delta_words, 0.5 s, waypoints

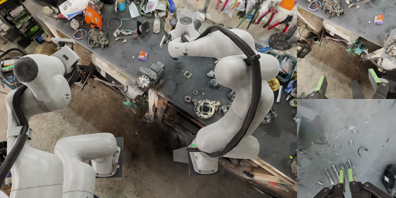R 185 1015 659, -1 100 0, 26 1 96, 11. L -333 688 389, -1 87 50, 100 0 1, 87. Camera 1088, -1 94 33, 100 1 0

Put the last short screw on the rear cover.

R left 46 down 29 away 34 cw 5 tipright 1 close 1 L open 1
